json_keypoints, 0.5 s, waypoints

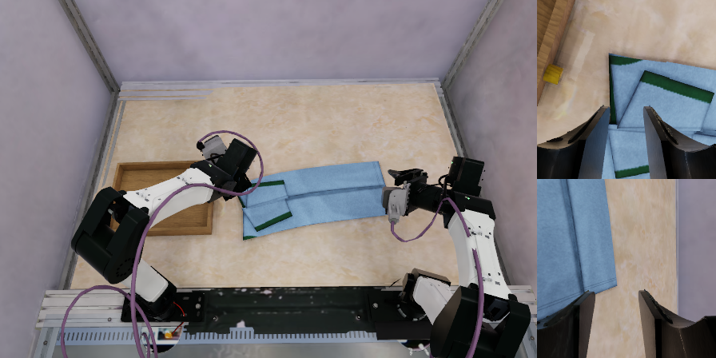R 270 -263 157, 56 69 -47, 66 -2 75, 39. L 311 130 76, 61 7 -79, 42 -87 25, 30. Camera -181 21 949, 50 2 -86, 0 -100 -2
{"right": {"points": [202.7, -345.9, 213.2, 250.1, -262.8, 135.1, 289.0, -264.2, 179.4]}, "left": {"points": [238.4, 121.0, 170.7, 321.7, 108.1, 81.7, 300.6, 151.3, 69.6]}}

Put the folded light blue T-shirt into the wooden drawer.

{"right": {"points": [202.9, -345.9, 213.5, 249.8, -262.6, 135.0, 289.4, -264.0, 180.0]}, "left": {"points": [242.8, 124.6, 116.3, 325.9, 111.3, 27.0, 304.7, 155.5, 15.0]}}
